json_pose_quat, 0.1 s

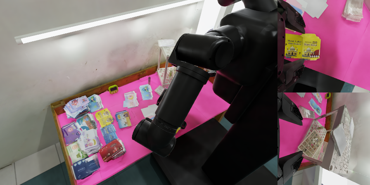R 263 -217 206, 80 14 -58, 16 -99 -2, 82. L 130 113 18, 8 -32 -95, -91 -41 6, 82. Camera -261 588 919, 59 -34 -73, -50 -86 0
{"right": {"position": [0.263, -0.217, 0.206], "rotation": [0.047, -0.885, -0.066, -0.458], "gripper": 0.082}, "left": {"position": [0.130, 0.113, 0.018], "rotation": [0.112, 0.829, -0.534, 0.122], "gripper": 0.082}}

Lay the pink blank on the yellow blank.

{"left": {"position": [0.133, 0.114, 0.021], "rotation": [0.110, 0.829, -0.534, 0.123]}}
